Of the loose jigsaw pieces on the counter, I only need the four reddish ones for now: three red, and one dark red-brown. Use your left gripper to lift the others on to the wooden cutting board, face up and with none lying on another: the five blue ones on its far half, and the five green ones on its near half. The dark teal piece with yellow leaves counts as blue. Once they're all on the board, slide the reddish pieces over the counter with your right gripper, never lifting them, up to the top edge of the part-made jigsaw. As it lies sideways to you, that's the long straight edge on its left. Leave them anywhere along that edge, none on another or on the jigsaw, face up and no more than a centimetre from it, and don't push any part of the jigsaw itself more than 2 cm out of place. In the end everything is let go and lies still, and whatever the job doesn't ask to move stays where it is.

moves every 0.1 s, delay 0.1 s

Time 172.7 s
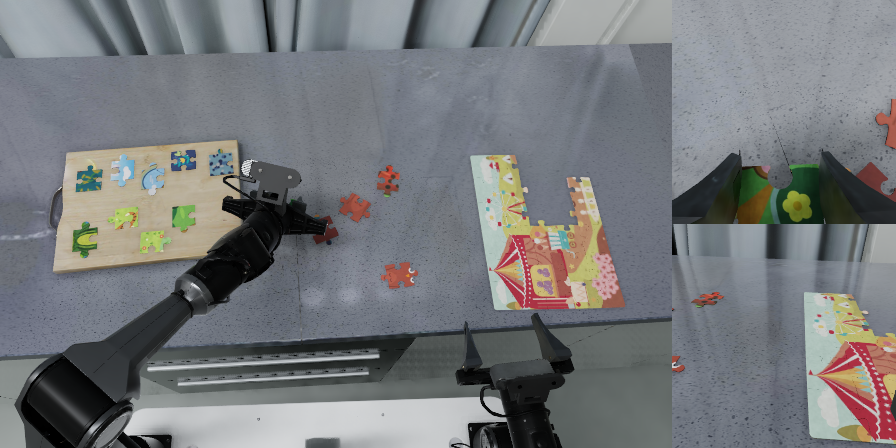C566 R569699299491513599599492511105 L479701350514568571598500480039

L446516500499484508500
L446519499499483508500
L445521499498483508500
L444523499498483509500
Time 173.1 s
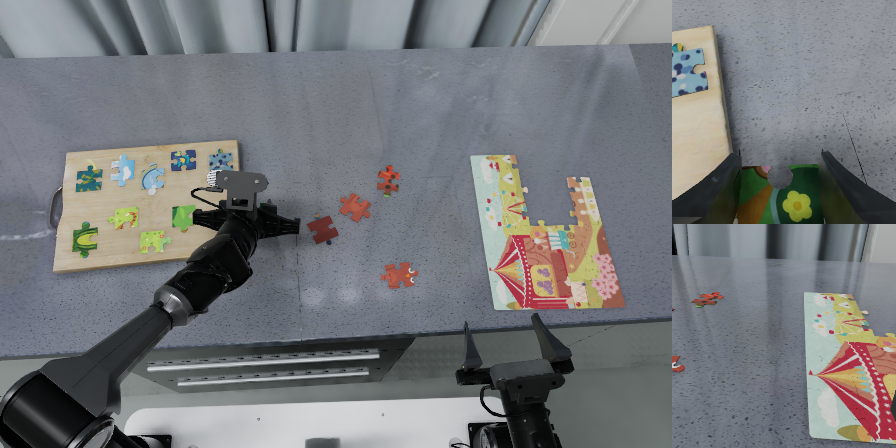C566 R569699299491513599599492511105 L464703348502568573600499498039

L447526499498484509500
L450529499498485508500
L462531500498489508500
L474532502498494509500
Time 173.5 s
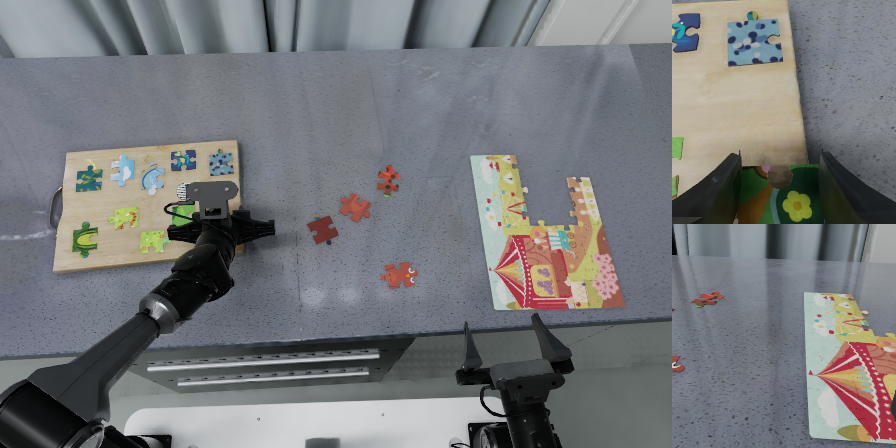C566 R569699299491513599599492511105 L454708346493569572599499511039

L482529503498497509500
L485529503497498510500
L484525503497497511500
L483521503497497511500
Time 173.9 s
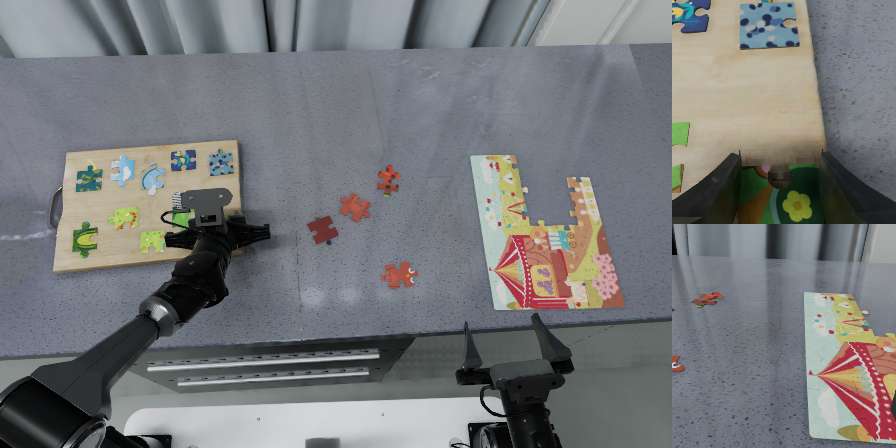C566 R569699299491513599599492511105 L454712346494568573599498510039

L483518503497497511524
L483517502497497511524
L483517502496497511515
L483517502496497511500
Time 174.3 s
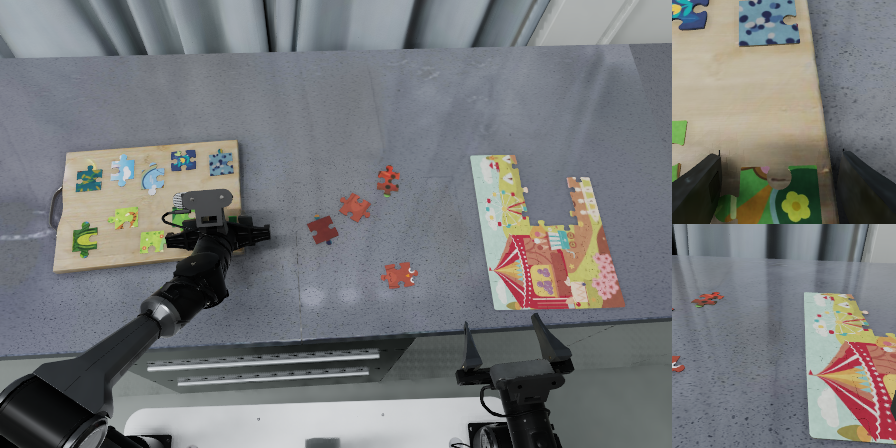C566 R569699299491513599599492511105 L454712347494568573599497510062

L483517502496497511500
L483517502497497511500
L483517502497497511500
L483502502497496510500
